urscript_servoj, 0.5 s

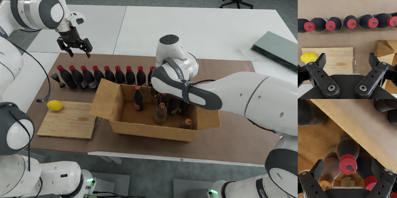R joints 23 3 17 -109 -2 113 2, 446 -38 195, 0 0 -100, 63 -78 0, 88. L joints 7 -1 -12 -94 0 93 0, 556 399 333, -1 1 -100, -2 -100 -1, 87. Camera -7 -3 871, 52 5 -85, 7 -100 -1
servoj([0.3983, 0.0610, 0.2890, -1.8959, -0.0284, 1.9672, 0.0328]) # right
rq_move(0) # right
servoj([0.1281, -0.0177, -0.2078, -1.6334, -0.0068, 1.6284, -0.0087]) # left
rq_move(0) # left

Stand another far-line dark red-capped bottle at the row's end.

servoj([0.4039, 0.0534, 0.2804, -1.9004, -0.0272, 1.9671, 0.0310]) # right
